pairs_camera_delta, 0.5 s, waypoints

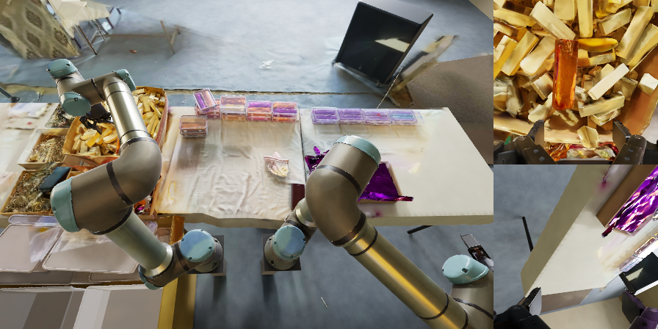R 735 271 705, 46 -22 86, -52 -85 5, 87. L -606 -150 969, -1 51 86, 98 -18 12, 78. Camera 1050, 1 -51 -86

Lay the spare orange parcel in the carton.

done
